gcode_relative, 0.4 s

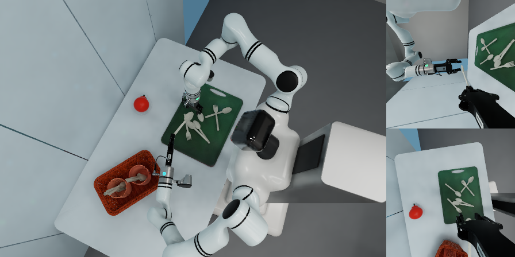R 296 -129 261, 0 0 -100, -98 20 0, 45. L 329 20 266, 29 -95 -8, 5 9 -99, 1. Camera 138 242 1312, 11 -26 -96, -92 -39 0

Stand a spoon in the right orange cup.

T1 G91 G1 X4.2 Y-14.4 Z-22.9 A-0.1 B-0.4 C-9.3 S16.7
T2 G91 G1 X12.4 Y31.5 Z16.9 A12.4 B-5.5 C-4.4 S0.0
